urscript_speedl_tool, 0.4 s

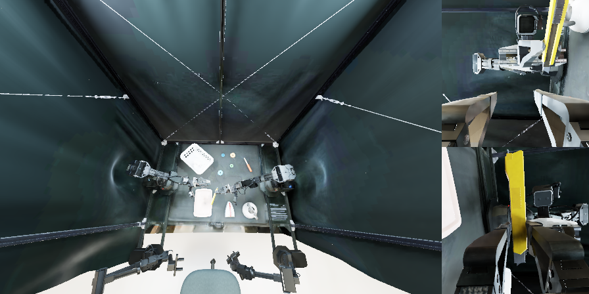R -15 1056 144, -95 13 -29, -15 -99 3, 16. L -71 1007 206, 99 -2 -10, 2 100 -1, 43. Camera 1259, 1 89 45, 100 -2 0

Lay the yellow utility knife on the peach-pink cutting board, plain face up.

speedl(in_tool([-0.016, -0.032, 0.036, 0.43, -0.15, 0.09]), a=5) # right
rq_move(255) # right
speedl(in_tool([-0.139, -0.023, -0.015, 0.01, -0.35, 0.01]), a=5) # left
rq_move(76) # left
